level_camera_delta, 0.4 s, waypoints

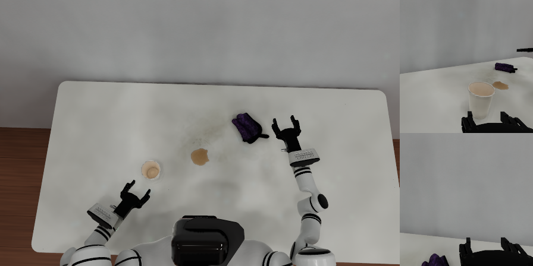R 319 1196 431, -18 18 97, 98 2 18, 62. L -219 1262 187, 45 43 78, 87 0 -50, 61. Camera 1325, 0 95 30, 100 0 0

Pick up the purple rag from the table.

R465525475476479489500 L500500500500500500501
